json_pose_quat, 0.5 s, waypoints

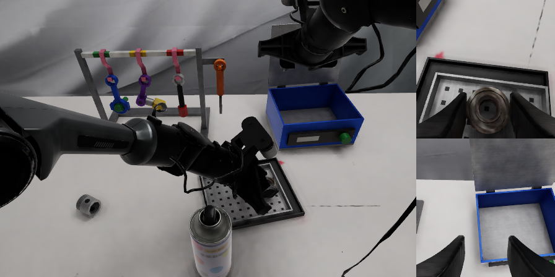R 485 -162 229, 67 -1 -74, -3 -100 -1, 38. L 360 -100 40, 26 -67 -70, -94 -35 -1, 40. Camera 16 -12 480, 73 4 -68, 1 -100 -5
{"right": {"position": [0.485, -0.162, 0.229], "rotation": [0.001, 0.933, -0.017, 0.360], "gripper": 0.038}, "left": {"position": [0.360, -0.100, 0.040], "rotation": [0.217, 0.755, -0.528, 0.321], "gripper": 0.040}}

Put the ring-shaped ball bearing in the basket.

{"right": {"rotation": [0.002, 0.933, -0.018, 0.360]}, "left": {"position": [0.359, -0.095, 0.027], "rotation": [0.214, 0.760, -0.525, 0.316], "gripper": 0.054}}
